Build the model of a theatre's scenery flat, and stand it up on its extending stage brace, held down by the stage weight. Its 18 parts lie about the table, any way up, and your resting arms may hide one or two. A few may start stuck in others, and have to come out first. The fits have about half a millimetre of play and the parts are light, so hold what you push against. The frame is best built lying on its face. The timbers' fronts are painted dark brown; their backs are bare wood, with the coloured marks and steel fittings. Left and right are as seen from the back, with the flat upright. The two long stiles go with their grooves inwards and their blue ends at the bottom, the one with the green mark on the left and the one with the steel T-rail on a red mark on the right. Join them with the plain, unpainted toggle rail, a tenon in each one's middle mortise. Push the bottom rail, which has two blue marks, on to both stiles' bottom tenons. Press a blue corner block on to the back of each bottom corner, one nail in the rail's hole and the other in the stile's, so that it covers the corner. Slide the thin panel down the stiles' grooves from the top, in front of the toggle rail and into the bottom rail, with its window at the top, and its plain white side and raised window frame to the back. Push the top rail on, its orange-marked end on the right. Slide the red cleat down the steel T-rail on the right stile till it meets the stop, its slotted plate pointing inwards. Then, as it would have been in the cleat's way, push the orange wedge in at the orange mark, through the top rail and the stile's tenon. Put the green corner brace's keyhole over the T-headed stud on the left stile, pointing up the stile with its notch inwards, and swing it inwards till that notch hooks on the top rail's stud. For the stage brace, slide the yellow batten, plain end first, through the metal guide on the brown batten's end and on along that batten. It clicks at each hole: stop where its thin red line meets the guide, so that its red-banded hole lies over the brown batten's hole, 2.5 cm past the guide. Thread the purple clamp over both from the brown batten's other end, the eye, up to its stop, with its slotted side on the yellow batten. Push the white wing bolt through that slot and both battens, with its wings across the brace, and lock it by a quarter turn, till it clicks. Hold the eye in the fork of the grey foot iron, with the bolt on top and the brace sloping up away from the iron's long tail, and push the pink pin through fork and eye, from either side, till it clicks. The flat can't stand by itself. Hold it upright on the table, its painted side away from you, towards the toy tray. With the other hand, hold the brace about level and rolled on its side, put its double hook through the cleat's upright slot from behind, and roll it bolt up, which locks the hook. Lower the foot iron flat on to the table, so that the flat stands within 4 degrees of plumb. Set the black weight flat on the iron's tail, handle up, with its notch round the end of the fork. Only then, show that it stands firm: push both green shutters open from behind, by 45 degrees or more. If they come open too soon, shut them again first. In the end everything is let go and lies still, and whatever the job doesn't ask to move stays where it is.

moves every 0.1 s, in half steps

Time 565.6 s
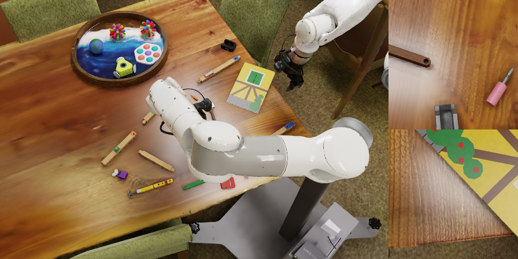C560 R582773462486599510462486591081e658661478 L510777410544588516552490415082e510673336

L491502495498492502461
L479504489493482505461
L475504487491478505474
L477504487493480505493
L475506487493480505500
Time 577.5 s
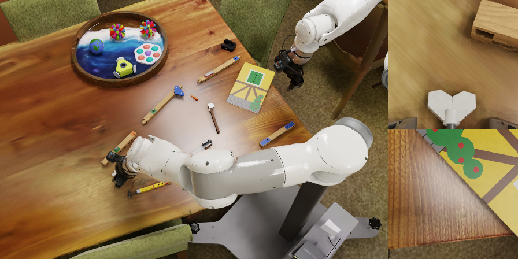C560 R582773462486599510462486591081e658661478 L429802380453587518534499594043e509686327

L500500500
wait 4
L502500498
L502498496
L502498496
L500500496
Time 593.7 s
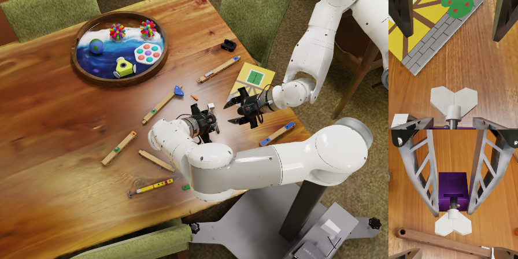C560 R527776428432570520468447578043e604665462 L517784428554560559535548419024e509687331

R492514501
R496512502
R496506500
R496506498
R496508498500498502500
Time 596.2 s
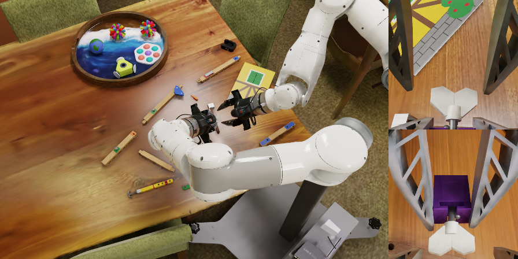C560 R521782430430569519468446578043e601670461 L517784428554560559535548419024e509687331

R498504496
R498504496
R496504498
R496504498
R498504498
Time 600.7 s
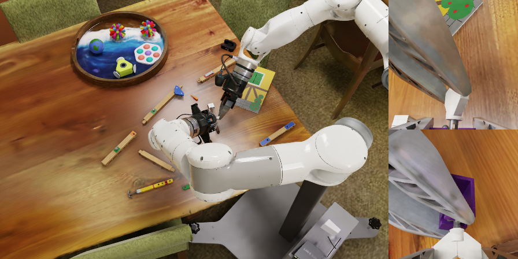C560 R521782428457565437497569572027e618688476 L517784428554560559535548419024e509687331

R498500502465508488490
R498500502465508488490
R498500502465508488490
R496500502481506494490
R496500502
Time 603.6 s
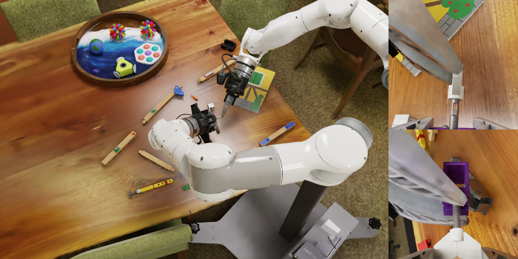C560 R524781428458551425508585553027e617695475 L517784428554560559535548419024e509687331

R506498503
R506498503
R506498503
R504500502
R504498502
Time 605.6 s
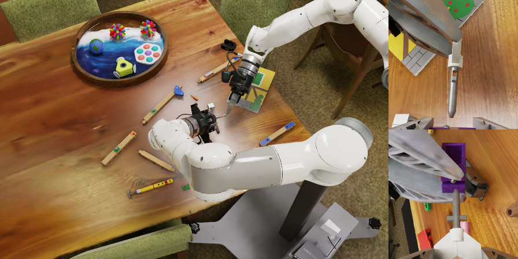C560 R528780430458551425508584553027e620691477 L517784428554560559535548419024e509687331

hold
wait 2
R510506499511500509490
R518514500522500517490
R517508496513498510490
R517506492513498510490
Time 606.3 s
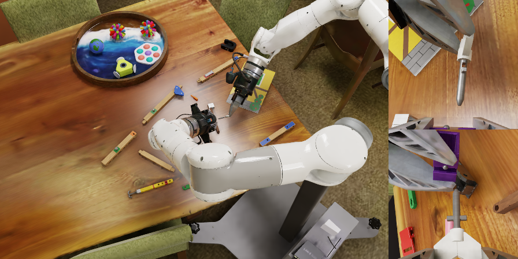C560 R531783430454556431501578562027e625688479 L517784428554560559535548419024e509687331

R518510498522500515490
R527514493524498515490 L507504507494500501490
R526512489524496515490 L514510516488500503490
R527514493526496515490 L523506523485502504490
R527512493526498515490 L524508521483504504490
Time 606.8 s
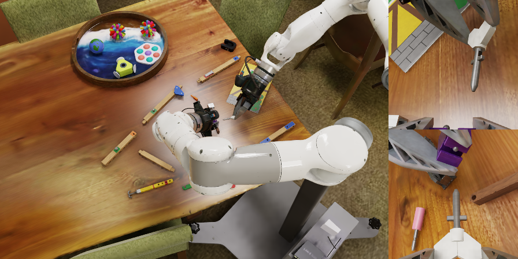C560 R536787431446563445490560579027e633684482 L520786430552567553534541415024e508686335

R527514493527498513490 L524508519486504502490e499498528
R525514491527496511490 L520508519486502502490e499500528
R525514493527494511490 L522506521486502502490
R527512493527496511490 L523506523486504502490
R527514495527496509490 L521506525485502504490
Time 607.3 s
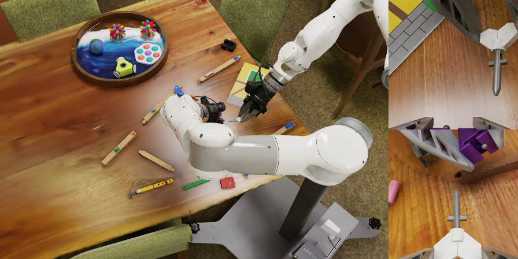C560 R541790431440569460482538591027e638681482 L525789433552574542531529410024e508685343

R527514491529494510490 L517506524485502504490
R525514495529494510490 L521504523486502502490
R527514491527494507490 L517506522485502504490
R523514493526496505490 L519506522485502504490
R521512492522496505490 L519504524486502502490
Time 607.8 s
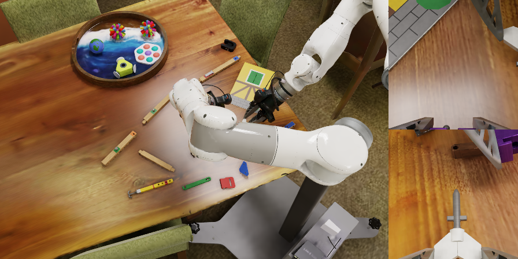C560 R547794431435572477476509597027e636679482 L530792438550582528529515405024e510683355

R513506493512496501490 L510502517492502501490
R509506495506498499490 L510504515494502501490
R504504498 L512508514490500503490
R504504497504500500490 L516504514492500503490
R504506498 L512504514492502501490
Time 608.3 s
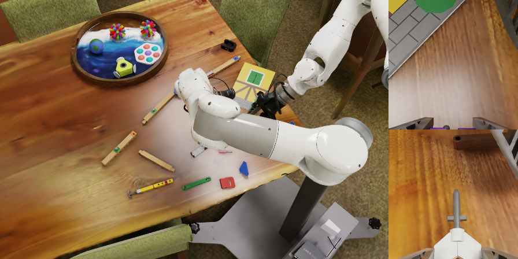C560 R549795430435573481475503597027e635679482 L532794441548585520527508404024e512683363

R504506497502498500490 L512506514490502501490
R504506498 L514506516492500501490
R502506500504500500490 L511504511
R502506500 L507504507496500502490
R502508496 L505504507
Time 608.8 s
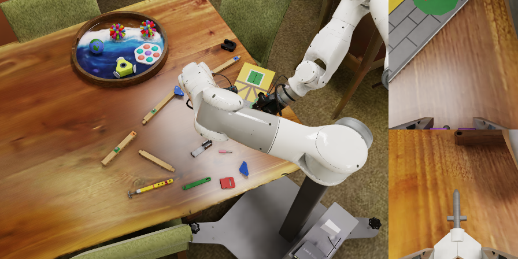C560 R549796430434573482475501597027e634680481 L534796443547587515526502404024e514684368

R502508498502498500490 L507502507
R502508500 L505504505498500500490
R500508502 L505506507
R500510502 L505506507
R500508504 L503506504498500500490
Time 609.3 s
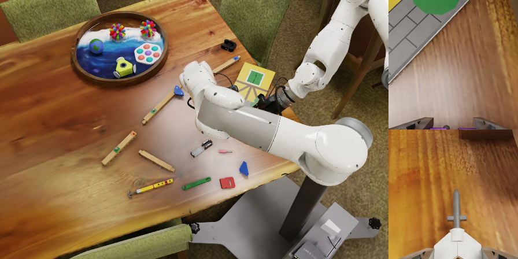C560 R550798430434573482474500597027e633681481 L535797443547587513526501403024e514685370

R500508502 L505504505
R500508502 L505506505
R500510502 L503506504
R500510502 L502506504
R500506502 L502502504
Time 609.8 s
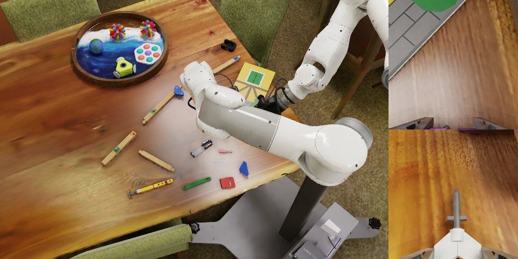C560 R550800430434573482474500597027e632683481 L535798443547588512526500403024e515687372

R500504502 L502504504
R500506502 L502506504
R500506502 L503504504
R500506502 L502504504
R498504502 L502504504
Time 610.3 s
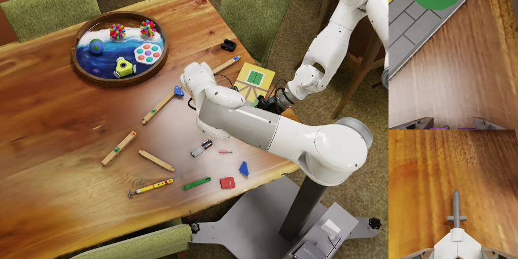C560 R550801430434573482474500597027e632683481 L535799444547587512526500403024e515687372

R500504502 L502506502
R500504502 L502506502
R500506502 L502506502
R500506502 L502504502
R498504502 L502506502
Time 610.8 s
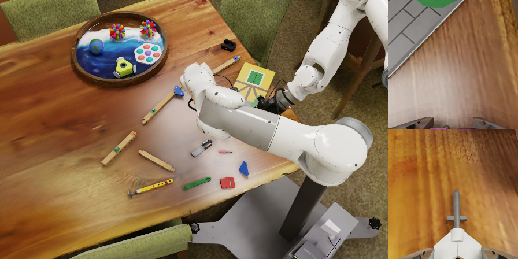C560 R550801430434573482474500597027e631684481 L536800444547587513526500403024e515688372

L500506502
L500506502
L500506502
L502504502
hold
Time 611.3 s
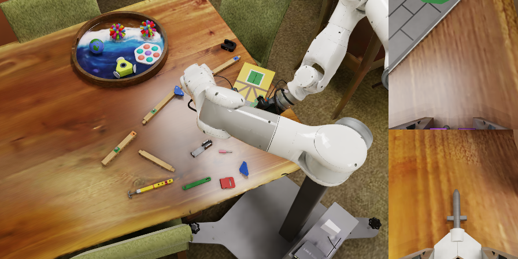C560 R549802430434573482474500597027e631684481 L535801444547587513526500403024e515689372

hold
hold
R502500502500500500514 L502502502500500500514
R502500502500500500513 L502502500500500500513
R502500502500500500511 L500500500500500500511
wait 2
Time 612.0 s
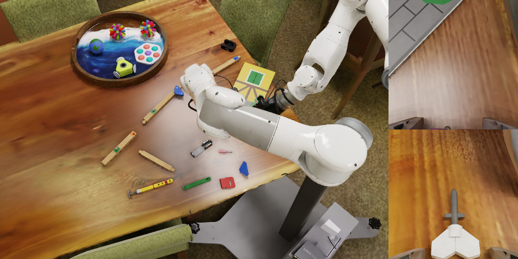C560 R550802430434573483474500597039e632683481 L536802444547587513526500403036e515688372

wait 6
R510486503 L492484499
R521472509 L486468496
R525452509 L482442500502500500494
R526438505 L486428498500500498494
R514458500 L492452503
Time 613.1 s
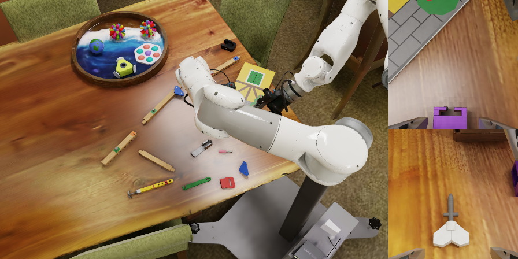C560 R554792432434573482474500597039e640676482 L532791443547587512526499403031e514683369

R504488498 L500486504
L504500500
L504500500
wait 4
L483500490499500506500e497492494
L435504458496498520500e495472477
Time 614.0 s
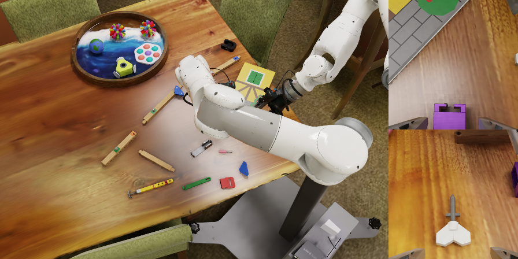C560 R555791432434573482474500597039e641675482 L529790441544589512526500403031e514680367

L367500413489498537500e491448457
L320492369484496550500e492432435
L300478337481494554500e496422417
L305466311481494554500e504424404
L327460300482494550500e511432395
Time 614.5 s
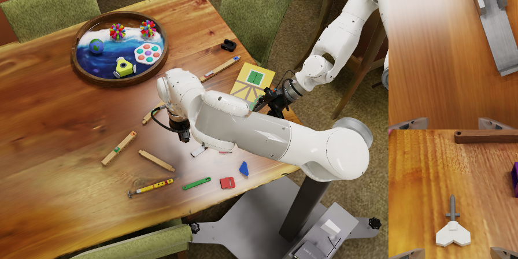C560 R555791432434573482474500597039e641675482 L483785404500600499530499405031e513664349

L366460307485494540500e517446393
L408470332488494533500e520462400
L444480364493496523500e520476414
L473492404496500514500e518486434
L489498444497500508500e511496461
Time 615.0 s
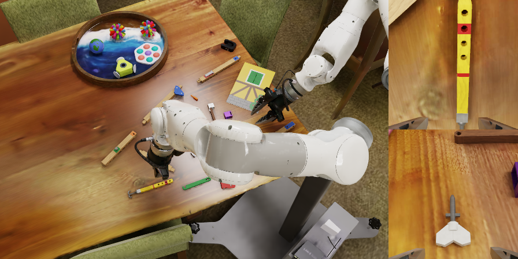C560 R555791432434573482474500597039e641675482 L464779369476597491533500405031e517655328

L498500480e504500484
L498498496
hold
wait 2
L500510500
L502522500
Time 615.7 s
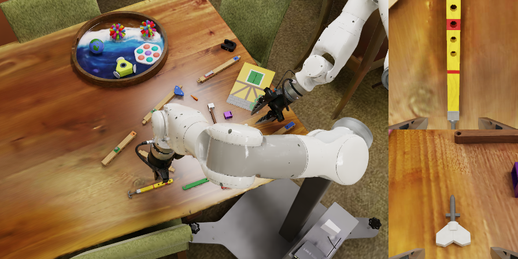C560 R555791432434573482474500597039e641675482 L464780368476597491533499406031e517656326

L504528502
L500526504
L500526504
L500526504
L500524504
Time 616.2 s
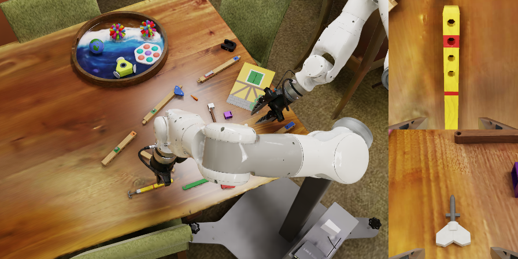C560 R555791432434573482474500597039e641675482 L465787368476597491533499406031e515659329

L500524504
L498514504
L498514502
L498518504
L500516502
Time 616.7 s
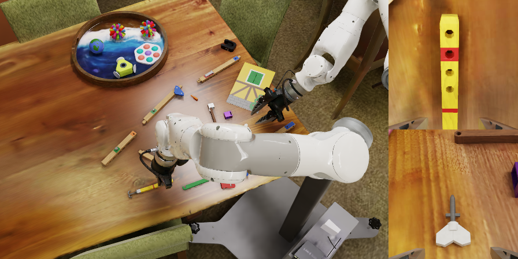C560 R555791432434573482474500597039e641675482 L465792368476597491533499406031e514662330

L500514504
L497514506
L500512504
L498506504
L498506504
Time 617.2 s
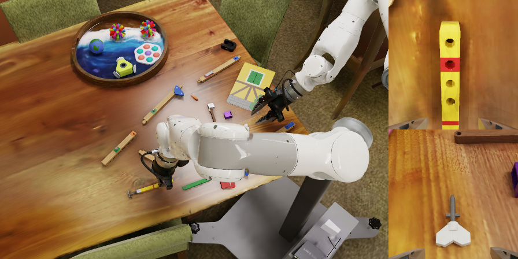C560 R555791432434573482474500597039e641675482 L466795368476597491533499406031e513663332

L498506502
L498506504
L496506503
L496506503
L498506502
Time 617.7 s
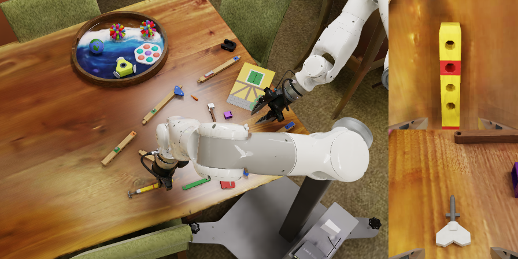C560 R555791432434573482474500597039e641675482 L465796368476597491533499406031e513664332

L498506502
L498506502
L498506504
L498506504
L496506503
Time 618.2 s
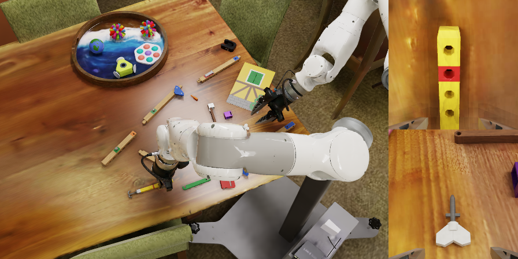C560 R555791432434573482474500597039e641675482 L465798368476597491533499405031e512665333

L496506503
L496506503
L496508502
L496508502
L498506504
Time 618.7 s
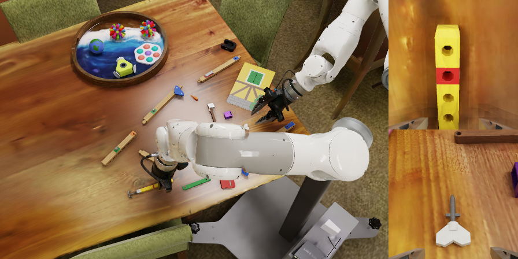C560 R555791432434573482474500597039e641675482 L465800368476597491533499406031e512666334

L498506504
L498506504
L496506502
L496506503
L498506504
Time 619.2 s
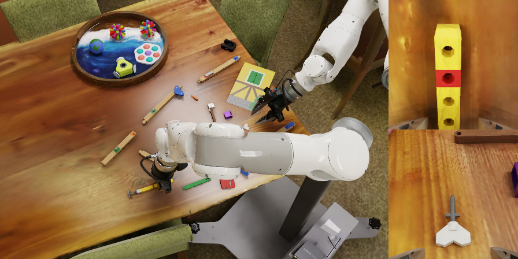C560 R555791432434573482474500597039e641675482 L464801368476597491533499406031e511667334

L500504504
hold
hold
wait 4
L500500500500498500470
L500500500500498500470
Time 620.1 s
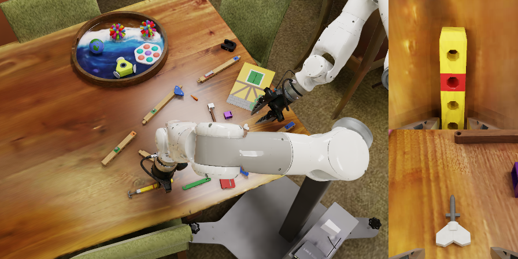C560 R555791432434573482474500597039e641675482 L464802368476597491533500406014e511667335

L498500500500500500484
L498500498500500500489
L500500498500500500489
L500500498500500500489
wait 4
R489478505504484502485 L503470504
R478458511507470505485 L507440507500504500490
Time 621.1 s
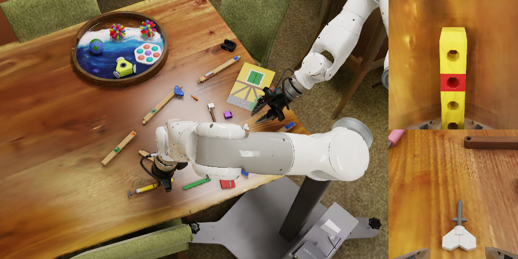C560 R554790431435573479469500595033e641673482 L464800368476597491533499406012e512666334

R478462519507476505492 L512450516500506500490
R488480515504488502500 L519476512498506498490
R493486507502490500500 L521484513498508498490
R493486507504490500500 L518482516500508498490
R491486509504490502500 L520482515498508498490
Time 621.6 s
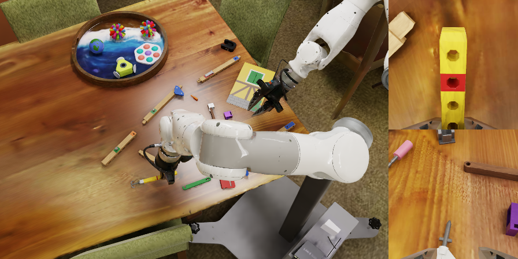C560 R550783434437573472454495589025e642667480 L469791372476597492527499404012e514660332

R491486505502490502500 L518482514498508498490
R491484507502490502500 L518482516500508498490
R493488505504492502500 L513486512500506500490
R489482507504490502500 L513488512498508500490
R487476505504484502500 L517488512498510498490
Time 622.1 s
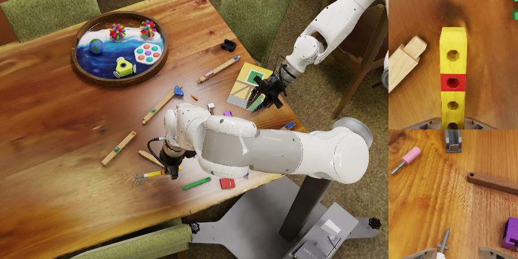C560 R549779434440572467446493584025e642664479 L473787376477597493520498402012e515658332

R482472512506484503500 L518486516498510498490
R485474510504484502500 L518486516498510498490
R489482507504488502500 L512490514500506498490
R487482508503488504500 L507492511500506500490
R487476507503484504500 L509496511500510500490
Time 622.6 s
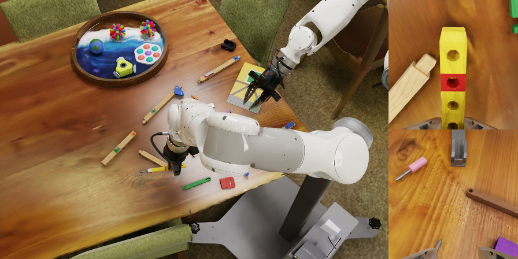C560 R546774436443572461436490576025e642661478 L476785378478597494513497401012e516656332

R483472510504482502500 L511496511500512498490
R483472508504482502500 L511496511500510498490
R487480508503490504500 L505496509
R493492507 L511498511498514498490
L518498518498524496490
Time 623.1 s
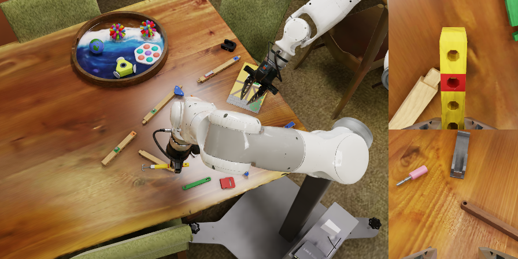C560 R544769437446572457429487569025e640659477 L478785380479598495505496400012e517655333

L521498523498526496490
L519498522500526496490
L519498522500526496490
L520498521498526496490
L522498521498526498490
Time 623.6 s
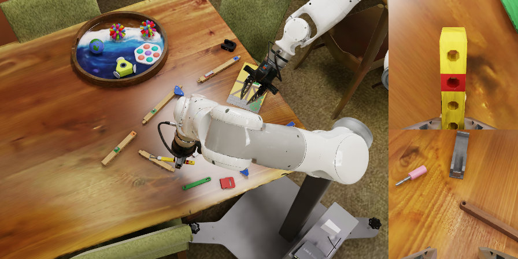C560 R543769437445572457429487569025e641659477 L484784385483598499478495403012e517653334

L521498523500526498490
L524500521500528496490
L521498523500528496490
L521498523500526498490
L519498522502526498490
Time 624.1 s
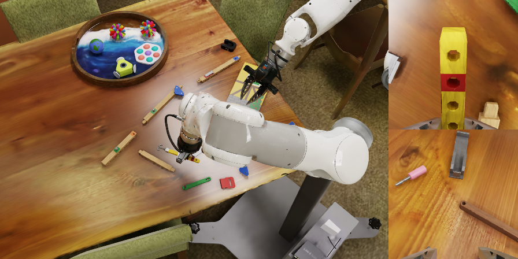C560 R543769437445572457429487569025e641659477 L490785390485599502455496411012e518652336

L521498523500526496490
L522498521500526498490
L521498523502528498490
L526500519500528496490
L521498523502526498490
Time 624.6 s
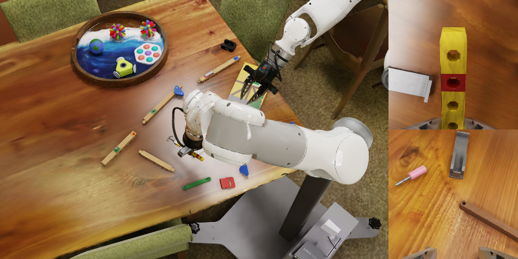C560 R543769437445572457429487569025e641659477 L494784394489599506437497423012e518652336

L521500523502526498490
L524500519500526498490
L524500519500526498490
L524500521502526498490
L524502521502526498490
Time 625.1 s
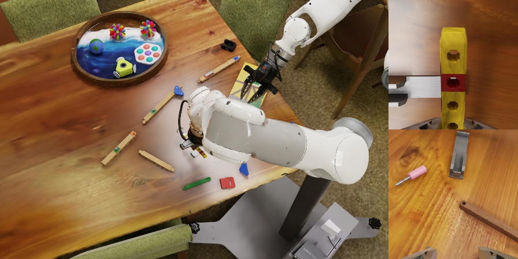C560 R543769437445572457429487569025e641659477 L500784399492599510419499442012e518652337

L524502519502528498490
L524500519502528498490
L524500519502526500490
L526500519502526500490
L526502519502526498490
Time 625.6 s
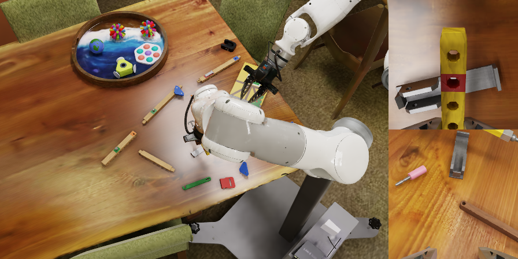C560 R543769437445572457429487569025e641659477 L505784404495599514407500463012e518652338

L524500519502526498490
L524500519502526500490
L524500521502528500490
L526502519502528500490
L522500519504526500490
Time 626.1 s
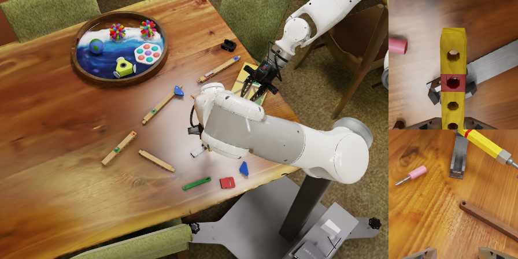C560 R543769437445572457429487569025e641659477 L511784408498599517401500487012e518652341

L524500519504526500490
L524502519504526500490
L526502521504526500490
L524500519504526500490
L524500519504526500490
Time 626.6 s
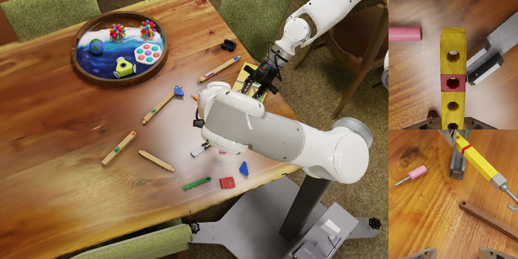C560 R543769437445572457429487569025e641659477 L516784413501598520401499510012e518652343

L524500519504526502490
L526500519504526502490
L526500519504526500490
L524502519504526500490
L520502519504526502490
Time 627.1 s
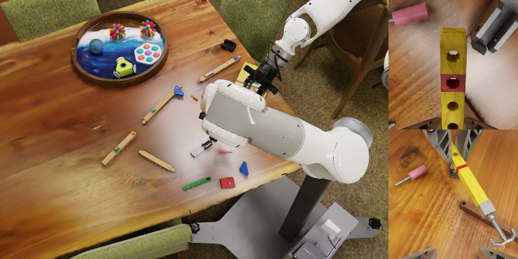C560 R543769437445572457429487569025e641659477 L522784418505597523406496533012e518651347

L512500514504516502490
L513500512504514500490
L516500514504518500490
L515502510502516500490
L511496511502514502490
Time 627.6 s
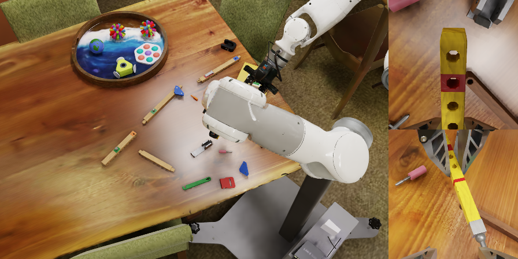C560 R543769437445572457429487569025e641659477 L525784420507597525412494546012e519651349

L511492511504514502490
L510490513504514502490
L509492509502512502490
L509492509502512500490
L509492509504510500490
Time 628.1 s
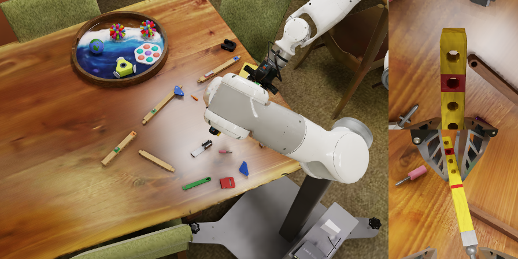C560 R543769437445572457429487569025e641659477 L527783422509596526417492555012e520650350

L505492509504508502490
L505494507502508502490
L505494507502508502490
L505494507502508500490
L505496507502506500490
